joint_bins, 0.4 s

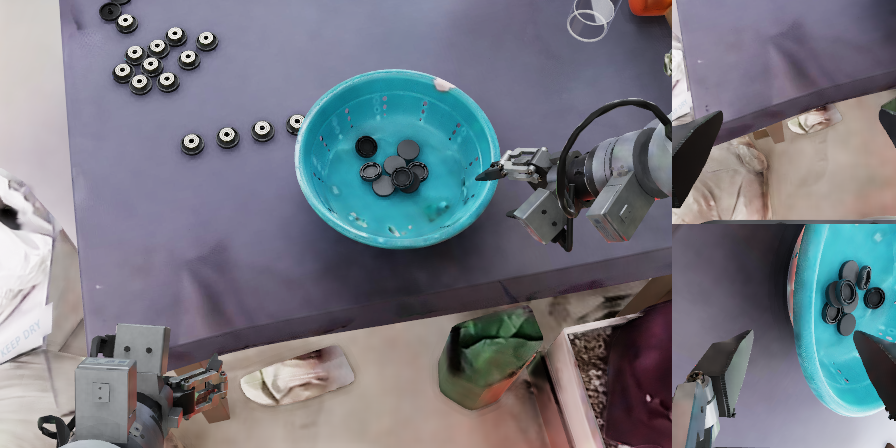R joints -34 33 -9 84 -31 31 -47, 538 -277 96, 37 45 -81, 60 55 58, 65. L joints 24 -27 44 -136 -91 22 -62, 389 146 167, 62 -16 -77, -25 -97 0, 98. Camera 104 22 1025, 42 -9 -90, -20 -98 0

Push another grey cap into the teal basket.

123 99 139 152 154 126 119 254 128 128 128 128 128 128 128 254
